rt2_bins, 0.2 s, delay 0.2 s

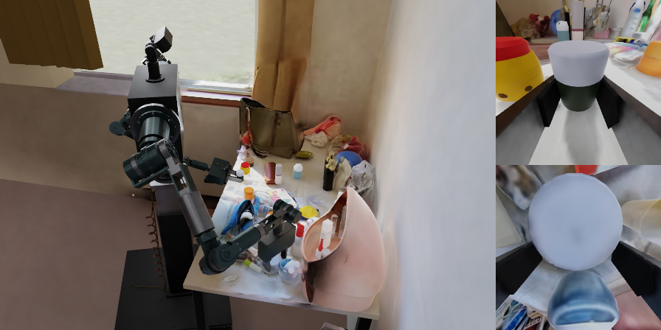R 394 -383 20, 0 1 -100, 84 55 1, 79. L 326 185 15, 93 -26 -26, -27 -96 0, 37. Camera 149 -1369 1162, 11 82 -56, 99 -14 0

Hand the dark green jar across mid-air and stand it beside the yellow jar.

0 128 128 128 129 128 129 1 128 128 128 128 128 128 152
